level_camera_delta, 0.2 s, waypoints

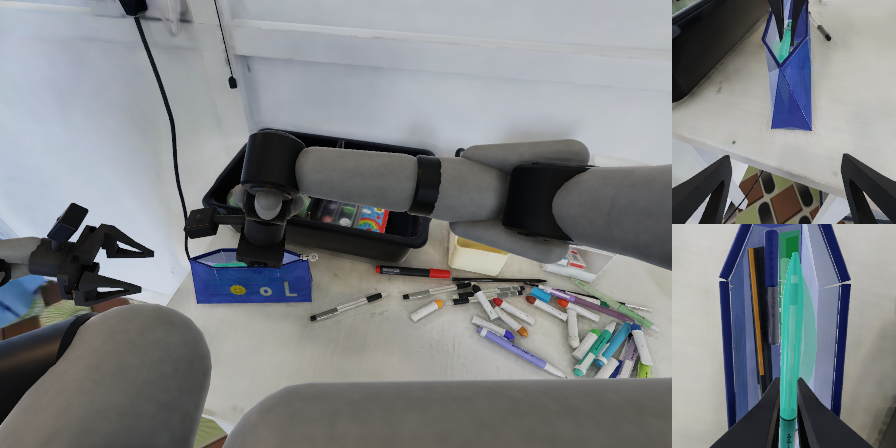R -135 453 338, -27 96 1, -2 -1 100, 10. L -324 441 323, 91 40 9, 10 0 -99, 69. Base. Camera 512, -1 72 69, 100 1 0

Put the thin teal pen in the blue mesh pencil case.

R500499500500500500513 L500500500500500500501 B500500500
